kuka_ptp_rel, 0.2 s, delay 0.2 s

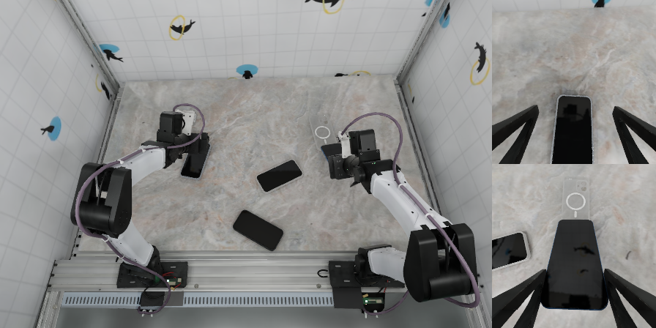R joints 9 70 40 -25 0 -1, 312 -264 105, 57 6 -82, 16 -99 4, 71. L joints -13 97 53 -3 3 -2, 428 208 87, 67 -19 -72, -20 -98 7, 92. Camera -163 -14 951, 49 5 -87, 1 -100 -5

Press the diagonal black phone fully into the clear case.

R: PTP_REL {A1 -0.11, A2 3.25, A3 2.15, A4 2.52, A5 -0.13, A6 -0.07}
R: GRIP(29.9)
L: GRIP(93.0)
